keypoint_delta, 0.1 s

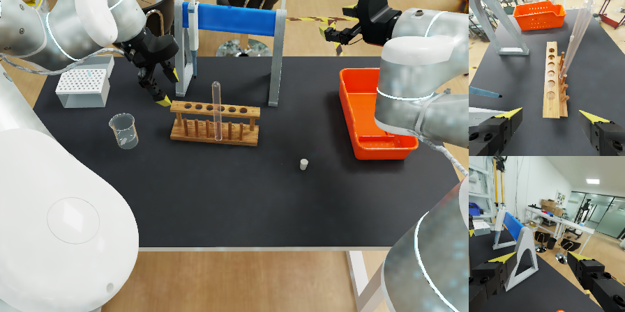R 248 556 877, -58 34 74, 73 -18 66, 85. L -167 701 784, 40 92 -4, -11 0 -99, 85. Camera 836, 0 78 63, 100 0 0

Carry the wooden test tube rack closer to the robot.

R474481504489490485478491496 L500500500500500500500500500
